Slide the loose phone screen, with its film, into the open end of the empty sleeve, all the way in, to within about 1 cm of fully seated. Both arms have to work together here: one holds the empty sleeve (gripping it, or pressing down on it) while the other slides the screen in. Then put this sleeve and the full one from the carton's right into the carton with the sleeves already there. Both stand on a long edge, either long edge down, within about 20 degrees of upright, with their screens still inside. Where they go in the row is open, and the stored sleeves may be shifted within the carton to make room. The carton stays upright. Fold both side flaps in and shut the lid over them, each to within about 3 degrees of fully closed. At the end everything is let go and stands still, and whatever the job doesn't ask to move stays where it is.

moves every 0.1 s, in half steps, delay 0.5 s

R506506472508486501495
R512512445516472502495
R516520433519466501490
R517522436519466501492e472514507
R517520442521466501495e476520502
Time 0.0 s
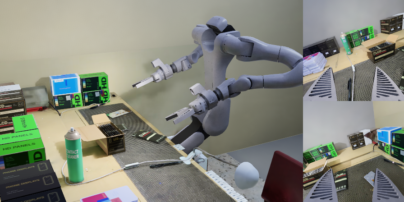C520 R474657740411533468477527593119e607610828 L522661616414538466477531592119e672599618

R510512448520468503500
R510512448518466502500
R512514449518464502500
R510516457521466501500e447522504
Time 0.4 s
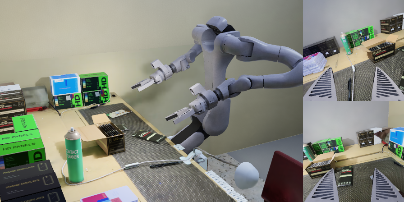C520 R477660729418536456460518590108e600609831 L522661616414538466477531592119e672599618

R511516459521466501500e444526501
R504508461520466503500
R506512462518466502500
R508512462518466502500
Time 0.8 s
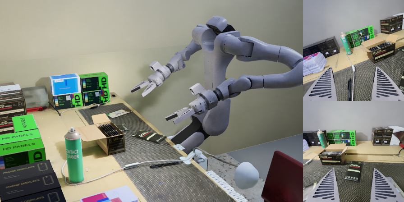C520 R479662719429542443439506579106e592612833 L522661616414538466477531592119e672599618

R507514464520466503500
R506512466520466503500
R506512466520466503500
R504512467520466503500
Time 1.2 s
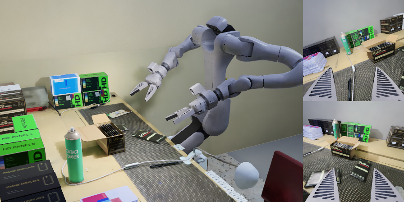C520 R482666710444550434422496563106e580614834 L522661616414538466477531592119e672599618

R504510467520466503500e408480479
R504508472518468504500e417478476
R497502473515470506500
R498506476516474504500
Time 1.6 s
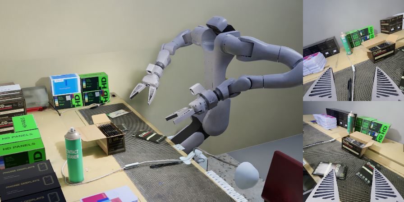C520 R484669703460558429410488542106e562611834 L522661616414538466477531592119e672599618

R498502476514476503500
R486486476514476507500e426518470
R479476471513474511500e422530463
R475474469515468512500e418560446
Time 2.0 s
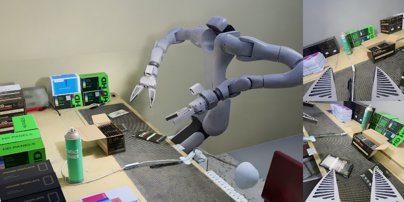C520 R486672697475567430403483518106e546607830 L522661616414538466477531592119e672599618

R475474463517464513500e413578430
R481474453519458511500e401580410
R487472444519454511500e392564399
R485472441520452509500e389540395
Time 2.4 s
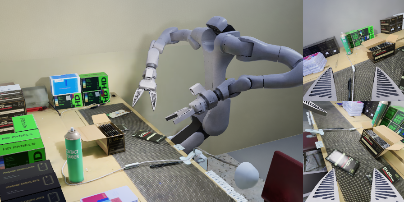C520 R490677695486573433401485505106e536608826 L522661616414538466477531592119e672599618

R484472445520456509500e398514401
R481472453516462510500
R485480460514466507500
R492490465515466506500
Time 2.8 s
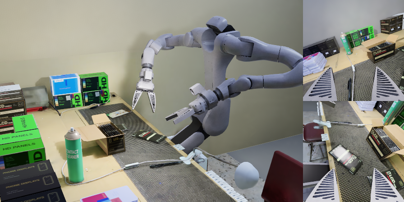C520 R491680693496579439402484485106e526617818 L522661616414538466477531592119e672599618

R494492464515466506500
R497496467515466506500e444454432
R499498468516466504500e446446433
R488490470515466506500
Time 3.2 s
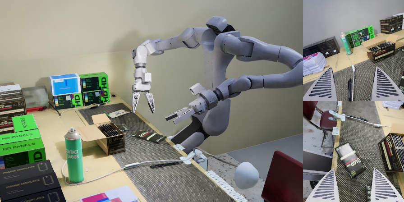C520 R491680686509588453412485455106e510621801 L522661616414538466477531592119e672599618

R490494471515464506500
R498508476516466504500
R498508478515468506500
R497528480509480503500e481458454
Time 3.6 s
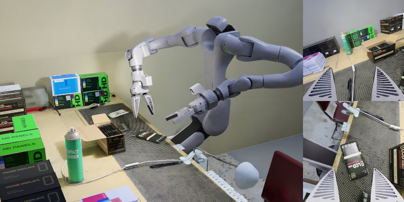C520 R493682682518593468425492434106e499617788 L522661616414538466477531592119e672599618

R496542482501492503500e492482476
R497544486
R500538494
R503538499
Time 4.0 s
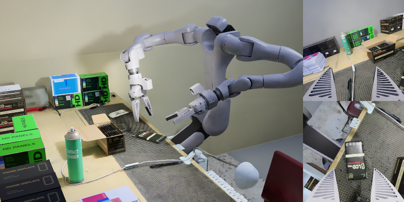C520 R492685678522596484442500418106e492609775 L522661616414538466477531592119e672599618

R502534501e495484496
R502528501e493472495
R491508495
R495508496
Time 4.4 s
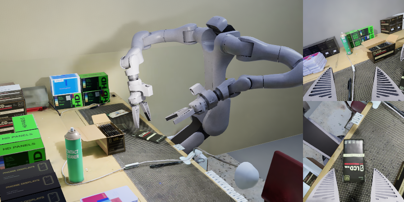C520 R492692675521597487447500415106e490605769 L522661616414538466477531592119e672599618

R500512500
R502514501e496482494
R502514501e494478493
R494502493
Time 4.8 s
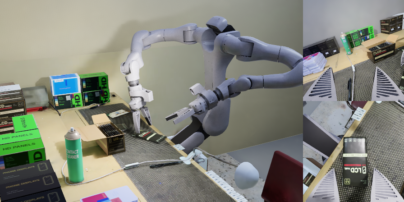C520 R492699676522597487447501415106e490604769 L522661616414538466477531592119e672599618

R497504497
R502506501
R502504501
hold
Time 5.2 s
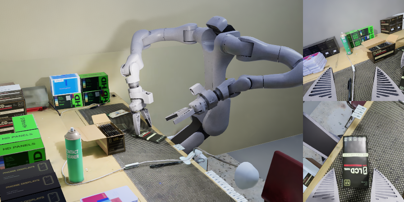C520 R493702676522597487447501415106e489602768 L522661616414538466477531592119e672599618

hold
hold
hold
hold
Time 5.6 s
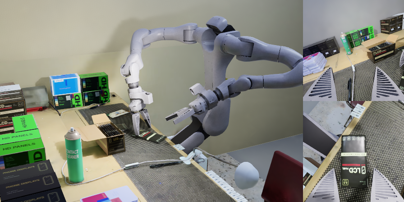C520 R492702675522597487447500415106e489601768 L522661616414538466477531592119e672599618

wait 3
R501512498
R501524496
R503522499
R500514500 Le512512519
R498508499e498488495 Le513514524
R498506499e496484494 L500498496
R495496496499500502495
R497496497499500502495
R498498499500500500490
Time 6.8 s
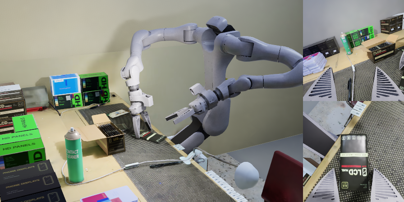C520 R493706675522597487447501415106e489602767 L522661616414538466477531592119e672599618

R498498499500500500490
R496496499500500500490
R497494501500500500490
R499494502500500500490
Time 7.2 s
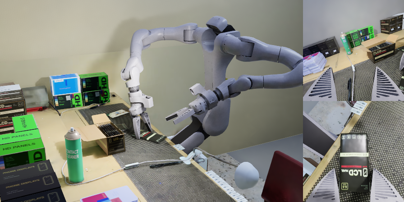C520 R493707675522597487447501415102e489601766 L522661616414538466477531592119e674601620

R500494500500500500490
R498496499500500500490
R498496499500502500495
R498496499500502500495
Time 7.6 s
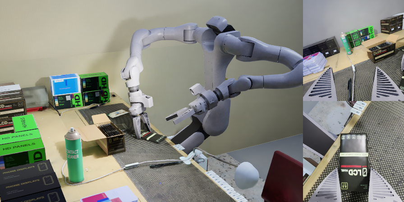C520 R492707675522597487447501415087e489601766 L522661616414538466477531592119e674601621

R496472500497502503495 L482488521501512492495
R494450500493502506505 L463476542504524484495
R491458497494502504500 L469480538504518489490e484522486
R487470495485504512500 L468482535502518488490e470538476
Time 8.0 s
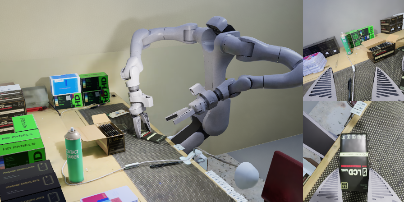C520 R493706675522597487447501415083e489601767 L522661616414538466477531592119e674601620

R485472494472504519500 L461478541504522484490
R480470501468506522500 L450468548502528484490
R482474508469508521500 L445464546499530485490
R481474506468508522500 L440464542500532483490e372440389
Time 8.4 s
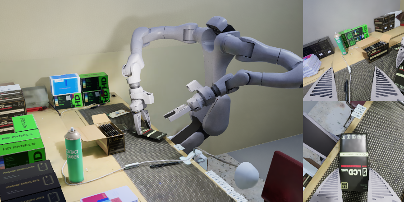C520 R493702675521597485447498415083e489598771 L518659620414544474488531594112e671602618

R483476506468508522500 L437466543500534483490e370388397
R486478510469506521500 L445476539499530485490
R486478510469506521500 L455484541499526485490
R487478506469506521500 L461488537501522485490
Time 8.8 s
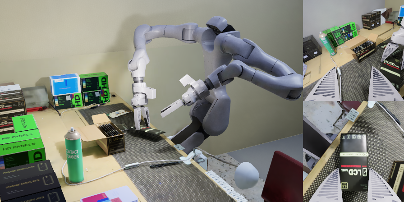C520 R490696674508594467447476419083e492597784 L512657630418556491507526596095e660608609

R490478505469508521500 L465490532502518488490
R489478507471508521500 L473494526502516490490
R489480507471506521500 L478496524501514492490
R487482506471506521500 L468476516500510496490
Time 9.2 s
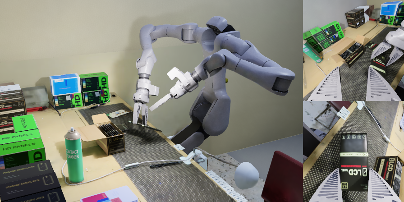C520 R486691674491584446450449430083e502599802 L502653639425566508530523593078e638594592

R489484507471506521500 L459462513498512499490e436508476
R487484506471506521500 L454458515498514499490e423530472
R484488509473506522500 L454456521501516498490e410548471
R484490509474506524500 L447456534501520496490e388554474
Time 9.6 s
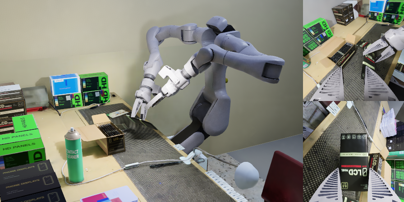C520 R482685674475567430458427445083e514603814 L498655646435573519544516588061e624581589

R482490508474506524500 L444458541502524494491e379542481
R478492507474506524500 L444462543502524494495e380526490
R476492506474504524500 L444466535501520496500
R475492506474504524500 L451488540503522492500
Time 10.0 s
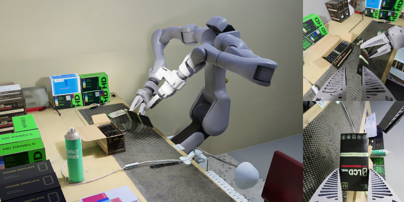C520 R478679673463545419471411465083e523606820 L496657648440577523549513586045e615584586

R471490504474504524500 L454504545502524488500e407470510
R482500502486504514500 L463492525502514494500e444464507
R496508499 L462488516
L473512516
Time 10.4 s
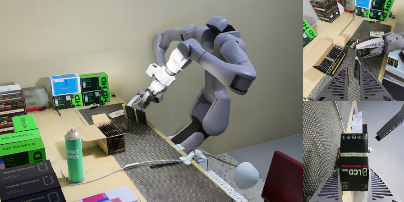C520 R473675675454520414487402485083e524611819 L488655655450580532562507578034e595591583

R496498500 L480524518
R495496502 L488514510e491480501
R495496502 L490512509e494470500
R496498500 L480496503
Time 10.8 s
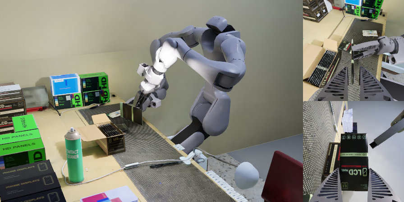C520 R469674675450502413499400498083e521618814 L482657662460583539571501570034e581589584

L485504507
L491508507
L492508505e494478500
L492508505e494472500
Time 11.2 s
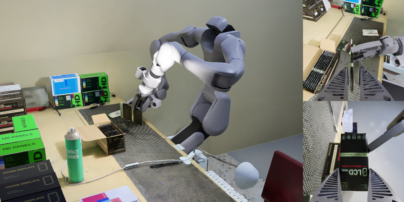C520 R469674675450502413500400498083e521618814 L480662665461583539572501570034e578589585

L483490500
L487496501
L492504505
Re508506503 L494502504
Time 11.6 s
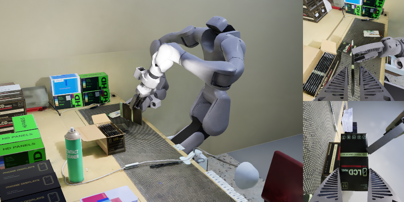C520 R469674675450501414500400498083e521619814 L478664666461583539572501570034e577587585

Re508506503 L496500500e497488501
R508508503 L496500499e500488500
R504502500 L492490499
R504500500 L497494503
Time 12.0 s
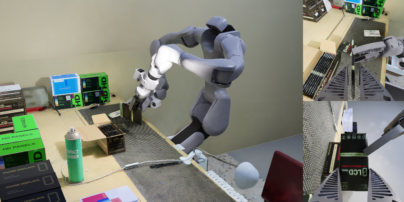C520 R469674675450501414500400498083e521619814 L477665666460583539572502570034e576584585

L499496504
hold
hold
hold
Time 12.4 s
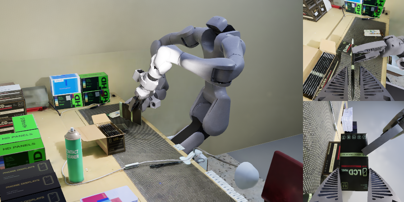C520 R469674675449501414500400498083e522619814 L476666666460583539572502570034e575583585

hold
hold
hold
L500500500500500500495
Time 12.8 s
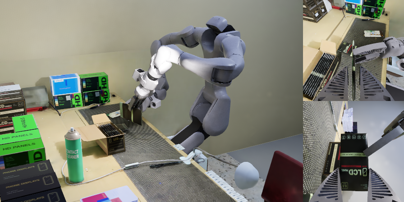C520 R469674675450502414500400498083e522619815 L476665667460583539571502570034e575583585

L500500500500500500495
L500500500500500500490
L500500500500500500490
L500500500500500500490
L500500500500500500491
L500500500500500500492
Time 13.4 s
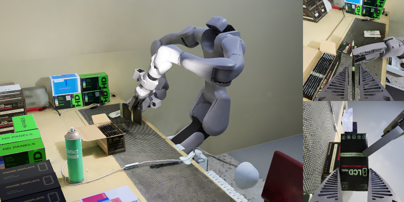C520 R469674675450501414500400498083e522619815 L476665667460583539571502570030e575583585

L500500500500500500494
L500500500500500500495
L500500500500500500495
L500500500500500500495
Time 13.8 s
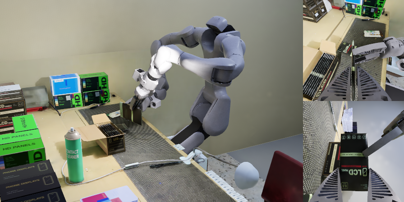C520 R469674675450501414500400498083e522619815 L476665667460583539571502570014e575583585

L500500500500500500505
hold
hold
hold
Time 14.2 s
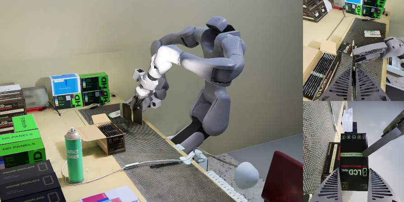C520 R469674675450501414500400498083e522619815 L476665667459583539571502570008e576583585

hold
R498500499500500500517
R498500499500500500517
R500500500500500500512
hold
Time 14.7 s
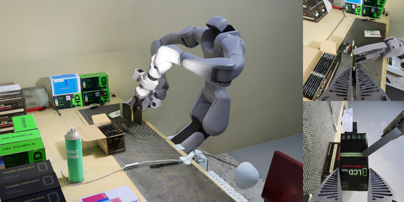C520 R469674675450501414500400498083e522619815 L476665667459583539571502570008e576583585

hold
hold
hold
R516500525
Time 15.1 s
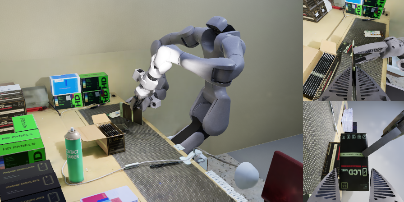C520 R469673675450501414500400499098e522619815 L476665667459583539571502570008e576583585

R533500548
R531504543
R489504536512494502495
R457500535524486505495
R450494533521490506500
R447490534521490508493
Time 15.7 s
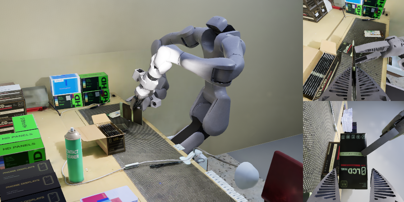C520 R471673678450501414501400499099e524618816 L476665667459583539571502570008e576583585

R444494537527486508495
R446488531521490508500
R448488532521488508500
R448496538529484508500
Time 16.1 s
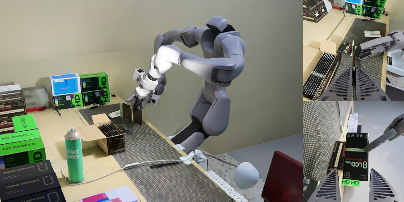C520 R469674685455509411502401489094e529611822 L476665667459583539571502570008e576583585

R425474541533482514500
R415462541534480517500
R423464540532480516500
R444486541534480512500
